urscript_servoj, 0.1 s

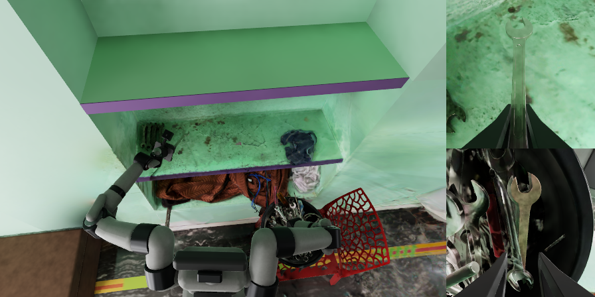R joints -42 60 -94 -81 -104 -24 -6, 225 -348 -248, 1 0 -100, -31 95 0, 29. L joints -43 61 -40 -102 64 34 -4, 575 237 86, 69 -33 -65, -46 -89 -4, 14. Camera -90 -30 1121, 54 1 -84, 3 -100 0
servoj([-0.7369, 1.0529, -1.6424, -1.4122, -1.8094, -0.4257, -0.1048]) # right
rq_move(173) # right
servoj([-0.7481, 1.0691, -0.6918, -1.7858, 1.1199, 0.5892, -0.0760]) # left
rq_move(216) # left

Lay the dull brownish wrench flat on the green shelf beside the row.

servoj([-0.6518, 0.9822, -1.6059, -1.2990, -1.8485, -0.3862, -0.0742]) # right
rq_move(169) # right
servoj([-0.7361, 0.9540, -0.6324, -1.6655, 1.2228, 0.6073, 0.1503]) # left
rq_move(255) # left
